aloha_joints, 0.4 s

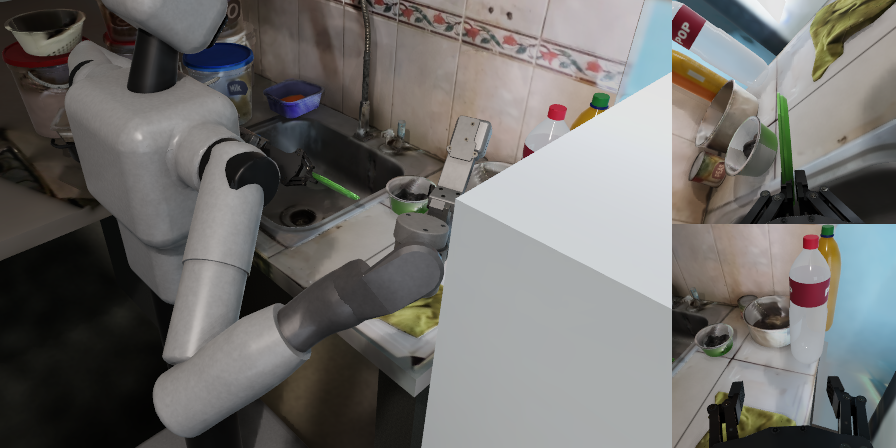R joints -49 30 91 -123 50 46 68, 252 -442 467, 90 35 -27, 36 -93 -2, 72. L joints -61 70 97 -118 -10 -18 -2, 354 26 245, 33 -91 -24, -69 -6 -72, 3. Camera -392 -858 949, 55 60 -58, 74 -67 0
[-1.056, 1.220, 1.696, -2.064, -0.182, -0.306, -0.028, 0.05, -0.856, 0.517, 1.588, -2.140, 0.875, 0.796, 1.189, 1.00]

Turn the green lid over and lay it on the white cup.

[-1.052, 1.228, 1.670, -2.115, -0.488, -0.241, -0.015, 0.00, -0.856, 0.517, 1.588, -2.140, 0.875, 0.796, 1.189, 1.00]
